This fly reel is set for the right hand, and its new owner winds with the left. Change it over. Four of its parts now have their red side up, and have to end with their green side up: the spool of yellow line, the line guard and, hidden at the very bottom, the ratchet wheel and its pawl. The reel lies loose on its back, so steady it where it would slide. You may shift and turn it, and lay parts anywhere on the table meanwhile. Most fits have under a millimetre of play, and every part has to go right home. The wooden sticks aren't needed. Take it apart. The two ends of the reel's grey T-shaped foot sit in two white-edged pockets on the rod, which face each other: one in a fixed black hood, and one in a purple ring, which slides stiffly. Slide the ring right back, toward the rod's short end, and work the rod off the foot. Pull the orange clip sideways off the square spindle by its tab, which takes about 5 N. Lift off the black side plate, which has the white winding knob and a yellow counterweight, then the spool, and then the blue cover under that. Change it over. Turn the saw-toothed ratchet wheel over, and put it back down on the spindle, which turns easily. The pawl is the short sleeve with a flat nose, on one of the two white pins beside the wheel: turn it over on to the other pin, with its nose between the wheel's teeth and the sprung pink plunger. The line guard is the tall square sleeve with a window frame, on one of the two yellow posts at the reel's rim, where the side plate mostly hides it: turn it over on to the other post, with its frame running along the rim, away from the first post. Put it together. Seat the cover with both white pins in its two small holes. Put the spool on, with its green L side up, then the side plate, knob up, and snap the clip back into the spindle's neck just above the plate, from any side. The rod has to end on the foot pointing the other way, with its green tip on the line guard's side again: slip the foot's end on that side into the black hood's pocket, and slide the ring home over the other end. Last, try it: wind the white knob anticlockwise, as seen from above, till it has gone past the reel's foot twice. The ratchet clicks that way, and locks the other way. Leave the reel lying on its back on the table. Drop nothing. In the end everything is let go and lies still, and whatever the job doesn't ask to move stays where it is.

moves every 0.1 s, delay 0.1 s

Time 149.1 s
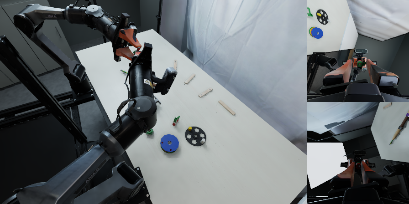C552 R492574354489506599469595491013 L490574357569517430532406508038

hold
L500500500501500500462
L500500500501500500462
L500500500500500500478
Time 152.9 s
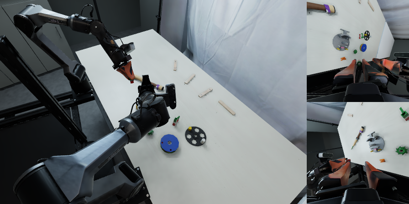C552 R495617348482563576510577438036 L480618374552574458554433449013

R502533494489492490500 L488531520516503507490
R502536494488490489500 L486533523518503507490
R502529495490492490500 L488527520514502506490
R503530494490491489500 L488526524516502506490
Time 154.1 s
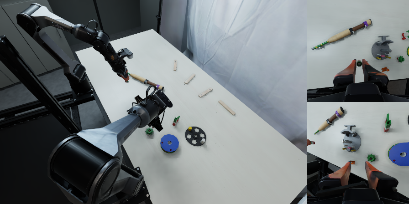C552 R497645341488591540562538431036 L468643400532594507551490414013

R504527491491480486500 L497506513509502501490
R503526492492480487500 L499504505503500500490
R503524492492481488500 L498503503
R502518495494486491500 L498503502
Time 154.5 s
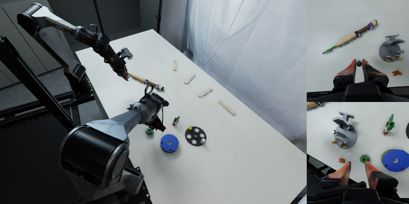C552 R498653338494596528580521444036 L467644405532594516548499412013

R502516496495487492500 L498503502
R501515496495487492500 L498502502
R501515496496486493500 L499501502
R500511497497490495500
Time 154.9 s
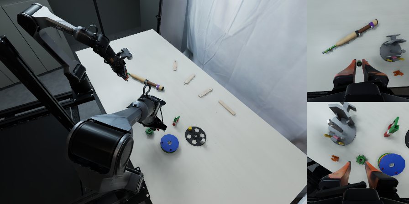C552 R499657337499598522589511455036 L466645405531594516548499412013

R500511497497491495500
R500512497497490495500
R500513497496489494500
R500513497496489494500
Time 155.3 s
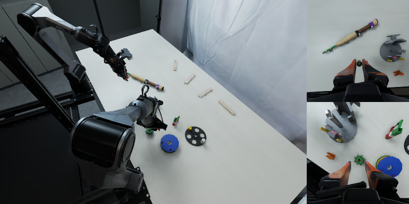C552 R499659336502598519593505464036 L466645405531594516548499412013

R500510498498492496500
R500507498499495498500
R499505498
R499505498
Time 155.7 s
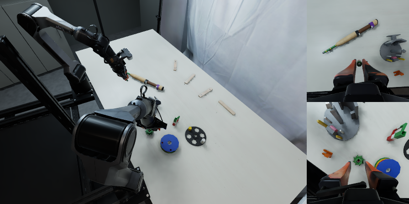C552 R499661336504598517596501472036 L466645405531594516548499412013

R499505498
R499504499
R499503499
R499502500
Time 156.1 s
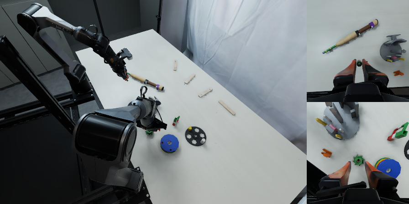C552 R499662336504599517596500472036 L466645405531594516548499412013

hold
hold
hold
hold
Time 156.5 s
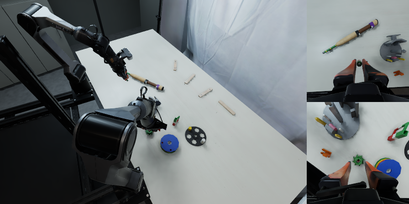C552 R499662336505599517596500473036 L466645405531594516548499412013

R500506499
R500510499
R500511499
R500509500
R500508501
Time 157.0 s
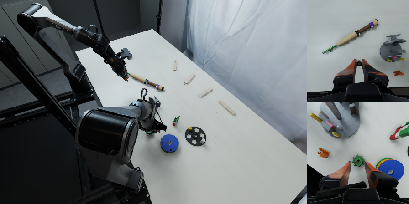C552 R499665335505599516596500473036 L466645405531594516548499412013

R500509501
R500509501
R500509501
R500506501
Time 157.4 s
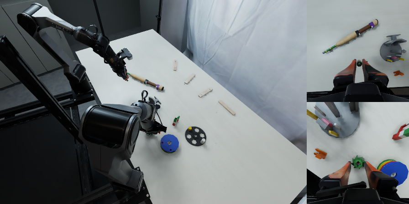C552 R499668335505599516596500473036 L466645405531594516548499412013

R500503501
hold
hold
hold
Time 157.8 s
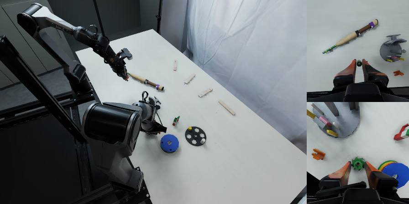C552 R500669336505599516596500473036 L466645405531594516548499412013

R499500501500501501464
R499500500500501501464
R499499500500501500477
R499500500500501500477
